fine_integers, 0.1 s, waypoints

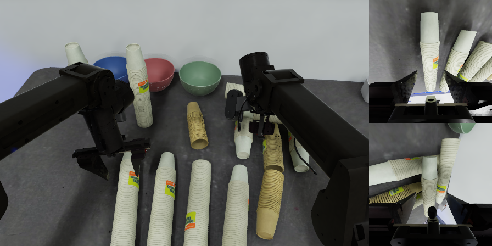R 602 -222 122, 60 -31 -74, 76 -6 65, 76. L 383 131 81, -22 -17 -96, 16 -98 14, 67. Camera 72 -47 607, 68 7 -73, 10 -100 0
60192,-22187,12231,18687,15608,3735,7579,38305,13140,8112,29560,2090,-3465,6733

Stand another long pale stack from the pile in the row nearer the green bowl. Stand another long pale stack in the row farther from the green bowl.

60108,-21661,12041,18710,15630,3724,6652,38331,13152,8130,29597,2072,-3463,6620
